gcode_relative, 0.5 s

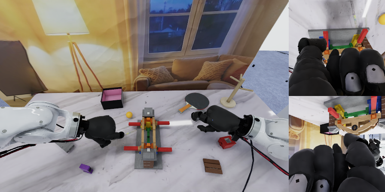R 444 -210 196, 10 62 -78, -84 -37 -40, 18, tips -52 -117 189, -41 -141 197, -50 -116 104, -25 -109 113, -14 -106 107. L 398 121 156, -15 -24 -96, 61 -78 10, 20, tips -18 124 206, -7 139 204, -23 116 122, -2 109 119, 11 106 112. Camera 164 -9 619, 72 1 -69, 0 -100 -2

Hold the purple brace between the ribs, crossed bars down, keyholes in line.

T1 G91 G1 X0.0 Y0.0 Z0.0 A0.0 B0.0 C0.0 S19.9
T2 G91 G1 X-20.7 Y54.2 Z-14.3 A-2.3 B4.7 C12.0 S25.4
T2 M100 (index) -0.3 0.9 0.7
